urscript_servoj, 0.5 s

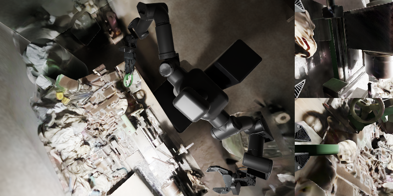R joints 123 -52 -50 -110 -74 -39 47, 152 -451 92, 66 57 -49, 49 -82 -30, 21. L joints 42 28 82 -150 40 67 -61, 264 428 230, 74 -33 -58, -39 -92 2, 108. Camera 282 -90 1292, -9 -10 -99, -74 67 0
servoj([2.1447, -0.9033, -0.8793, -1.9165, -1.2867, -0.6887, 0.8287]) # right
rq_move(205) # right
servoj([0.7403, 0.4902, 1.4313, -2.6155, 0.6980, 1.1769, -1.0687]) # left
rq_move(0) # left

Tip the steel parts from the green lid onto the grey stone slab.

servoj([2.0039, -0.8372, -0.7964, -1.8787, -0.8657, -0.8541, 0.5897]) # right
rq_move(255) # right
